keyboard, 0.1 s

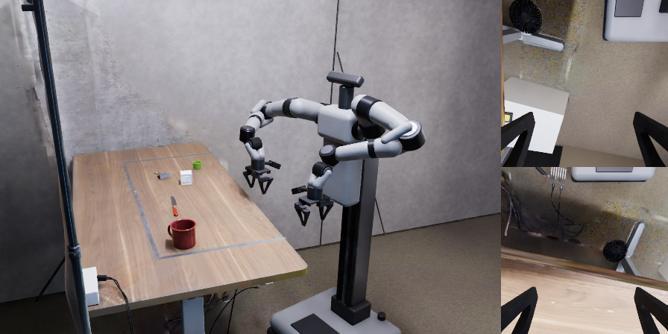R 31 780 1871, 0 100 -3, 57 -2 -82, 89. L 232 784 1577, -1 100 -2, 82 2 57, 89. Base. Camera 841, 0 34 94, 100 0 0

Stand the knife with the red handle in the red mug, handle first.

B 5 1 0.3
